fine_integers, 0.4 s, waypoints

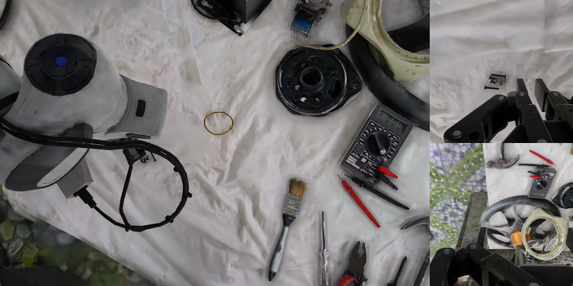R 345 -333 386, 44 0 -90, -1 100 0, 88. L 348 169 46, 1 -2 -100, 46 89 -1, 17. Camera 250 -46 886, 18 9 -98, 46 -89 0
34501,-33306,38566,-74,26815,-5,8840,34829,16927,4600,7434,30400,-203,1655

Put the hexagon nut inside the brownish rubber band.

34502,-33307,38571,-73,26814,-5,8840,34561,13302,5053,6896,30667,41,1645
